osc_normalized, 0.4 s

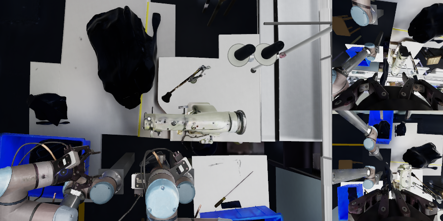R 223 -94 693, 0 0 -100, 100 -1 0, 9. L 238 136 684, 2 -70 -72, 100 7 -4, 79. Camera 406 -92 1485, 4 -2 -100, 0 -100 2

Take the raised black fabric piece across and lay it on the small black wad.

[0.026, 0.183, 0.111, 0.000, 0.000, 0.000, 0.99, -0.045, -0.135, 0.110, -0.003, -0.035, -0.065, -0.83]
